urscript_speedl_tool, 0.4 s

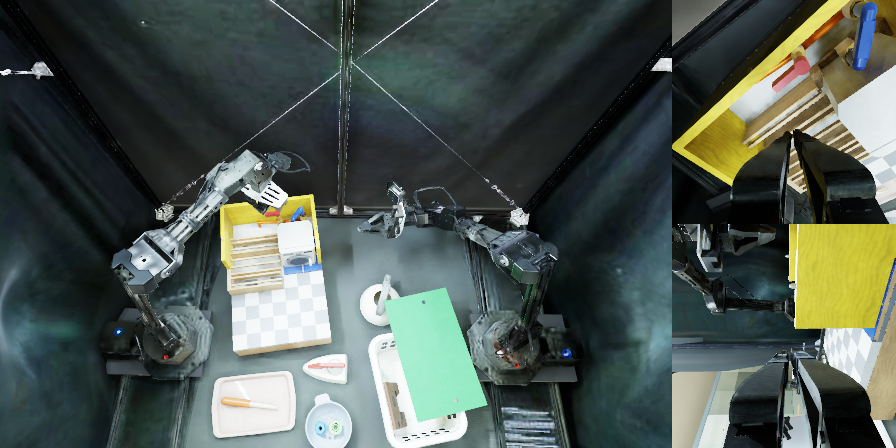R 75 1026 495, -99 -1 -15, -2 100 2, 0. L -197 999 534, -2 100 -1, 86 1 -52, 0. Camera 1244, 0 90 44, 100 0 0

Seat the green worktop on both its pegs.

speedl(in_tool([0.000, 0.000, 0.000, 0.00, 0.00, 0.00]), a=5) # right
rq_move(255) # right
speedl(in_tool([0.001, 0.000, 0.001, 0.00, 0.00, 0.01]), a=5) # left
rq_move(255) # left
